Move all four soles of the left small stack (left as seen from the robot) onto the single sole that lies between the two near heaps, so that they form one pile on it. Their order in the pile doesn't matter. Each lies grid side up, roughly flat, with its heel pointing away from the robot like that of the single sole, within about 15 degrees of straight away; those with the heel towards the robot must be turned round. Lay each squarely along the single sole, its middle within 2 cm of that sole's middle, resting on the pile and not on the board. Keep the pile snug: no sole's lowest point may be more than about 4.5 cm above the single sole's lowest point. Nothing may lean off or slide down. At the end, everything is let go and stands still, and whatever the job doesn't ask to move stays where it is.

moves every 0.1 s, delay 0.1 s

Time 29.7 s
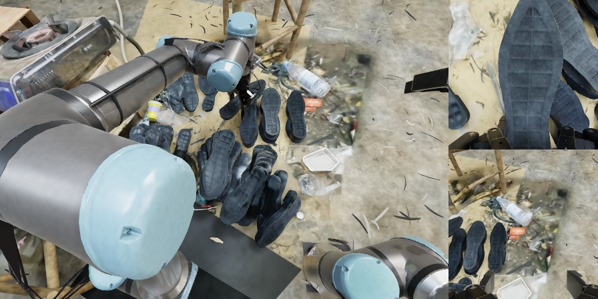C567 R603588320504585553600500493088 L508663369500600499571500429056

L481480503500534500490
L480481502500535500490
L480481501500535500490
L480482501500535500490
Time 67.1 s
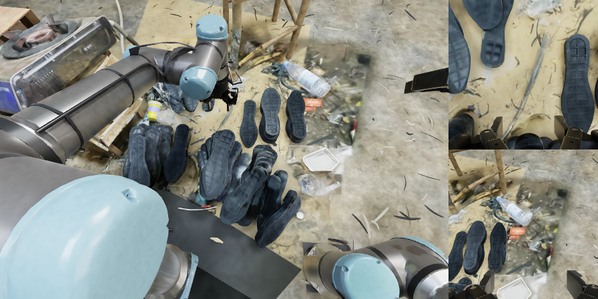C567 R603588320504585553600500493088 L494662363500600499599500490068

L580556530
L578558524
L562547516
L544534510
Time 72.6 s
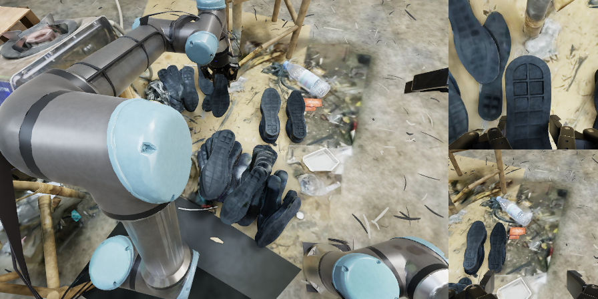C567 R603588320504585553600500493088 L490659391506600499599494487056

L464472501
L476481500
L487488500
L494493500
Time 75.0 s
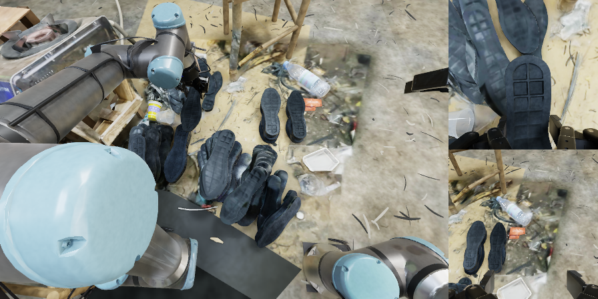C567 R603588320504585553600500493088 L466659373504600506599497484056

L455543407507500504490
L461542410507500504490
L468540418506500504490
L475534430505500503490
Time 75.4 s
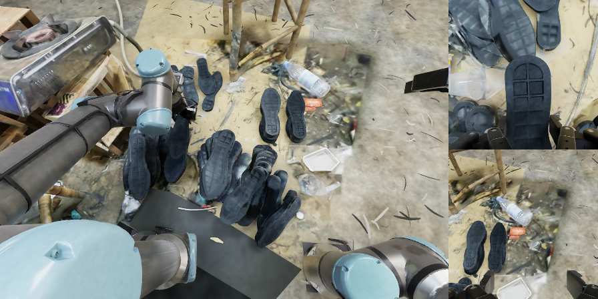C567 R603588320504585553600500493088 L454670348500599514599502484056

L482526447503500502490
L489518465
L494511480
L497506489
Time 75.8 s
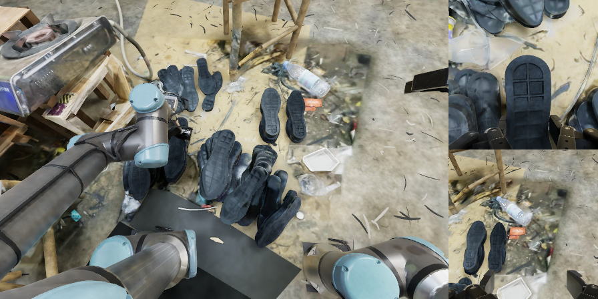C567 R603588320504585553600500493088 L451675337498599516599504484056

L498503495
L499502497
L499501498
hold
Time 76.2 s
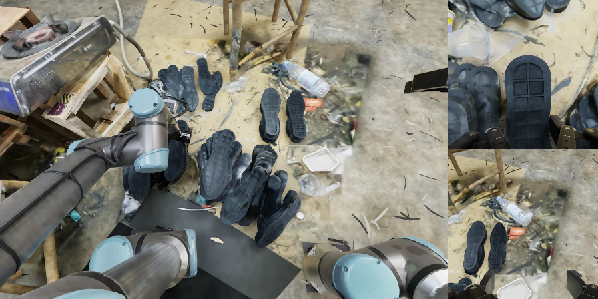C567 R603588320504585553600500493088 L450676335498599516599504484056

hold
L500505500
L500509500
L500511501
L500513500
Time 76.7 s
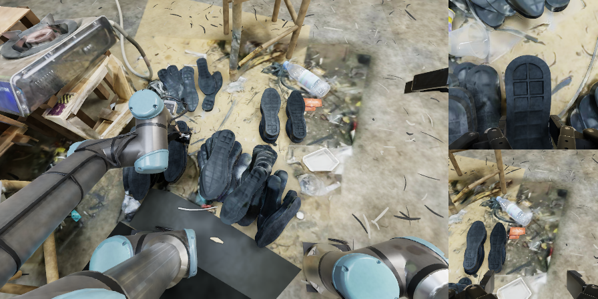C567 R603588320504585553600500493088 L450677335498599516599505484056

L500511500
L500510500
L500507500
L500504500
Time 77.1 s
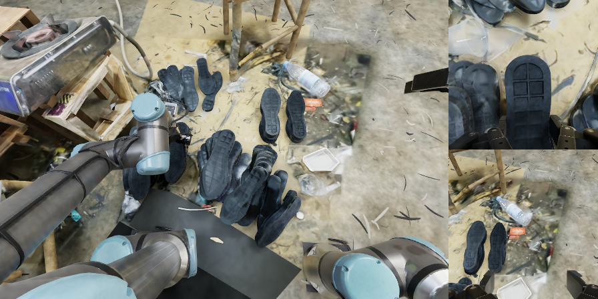C567 R603588320504585553600500493088 L450680335498599516599505484056

L501502500500500500514
L501501500500500500512
L501500500500500500512
L501499500500500500512
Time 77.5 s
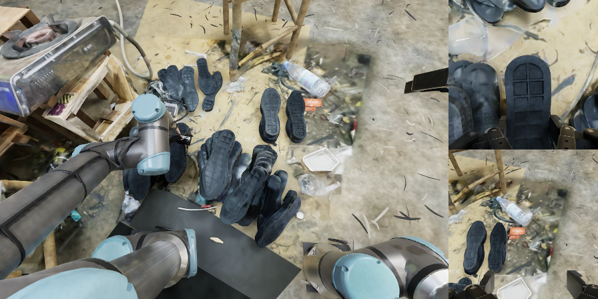C567 R603588320504585553600500493088 L450680335498599516599505484059

L500489500499500500505
L500479500
L500458498495500500500
L500440496492501499500
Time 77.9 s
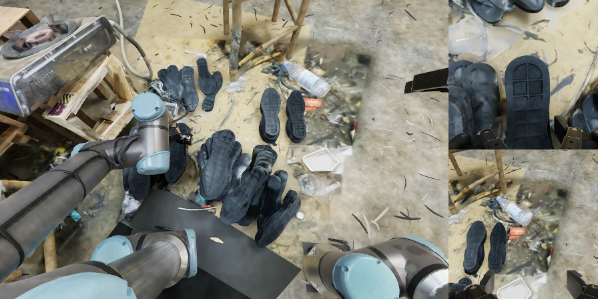C567 R603588320504585553600500493088 L450678335498599515599504484068

L499427483490501499500
L498419471488501499500
L497428462489500499500
L497440457490500499500
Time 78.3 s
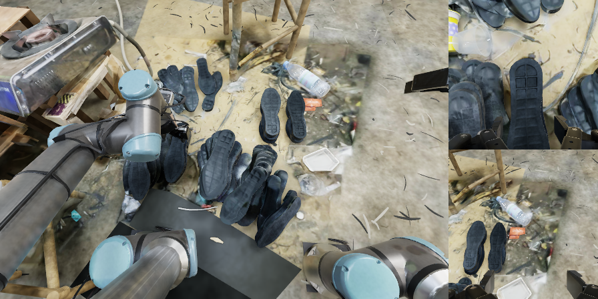C567 R603588320504585553600500493088 L450663332499600508598502483068

L497459466493500499500
L498474476495500499500
L499485487
L500492494
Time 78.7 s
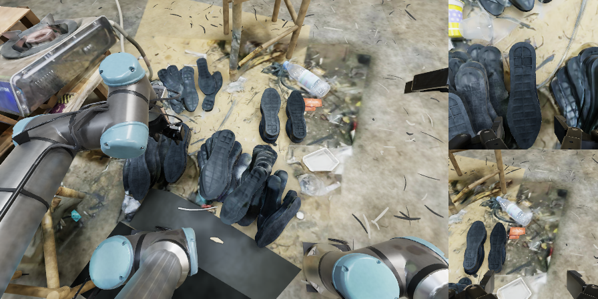C567 R603588320504585553600500493088 L449652323500600501599500483068

L500496497
L500497499
hold
hold
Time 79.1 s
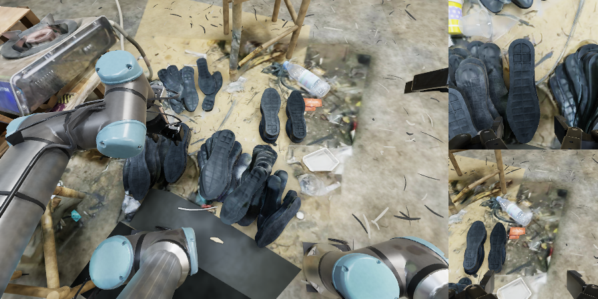C567 R603588320504585553600500493088 L449651322500600499599500483068

hold
hold
hold
hold
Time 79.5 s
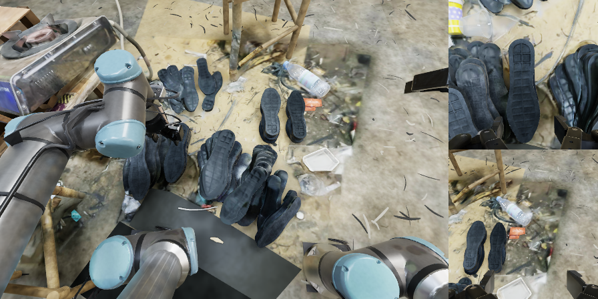C567 R603588320504585553600500493088 L449650322500600500599500483068

hold
hold
hold
hold
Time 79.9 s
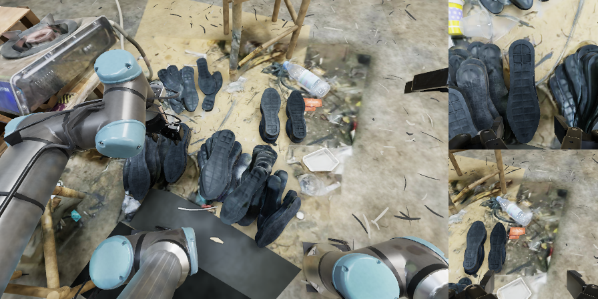C567 R603588320504585553600500493088 L449650322500600500599500483068

hold
hold
hold
hold
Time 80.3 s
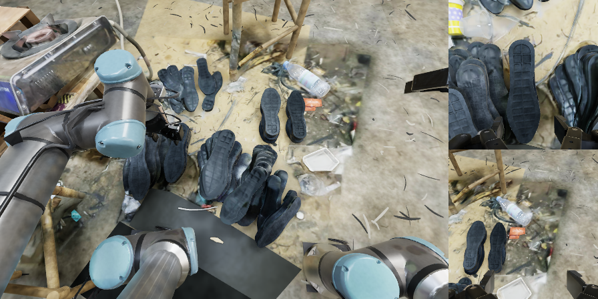C567 R603588320504585553600500493088 L449650322500600500599500483068

hold
hold
hold
hold
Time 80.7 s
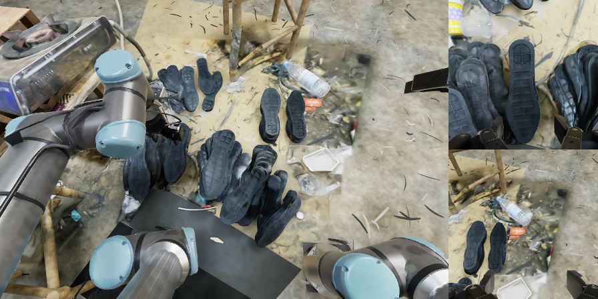C567 R603588320504585553600500493088 L449651322500600500599500483068

done
